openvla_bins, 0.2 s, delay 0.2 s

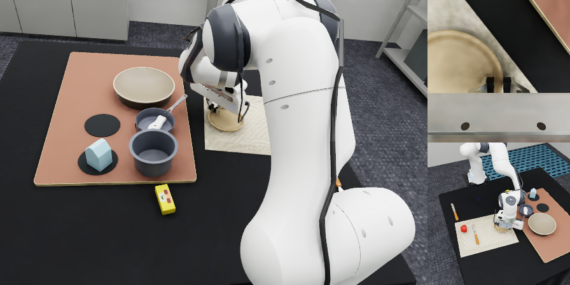R 1 -118 1138, -15 71 69, -79 -50 34, 12. Camera 727, 15 -71 -69

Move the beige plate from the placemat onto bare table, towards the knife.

130 121 120 128 128 128 0
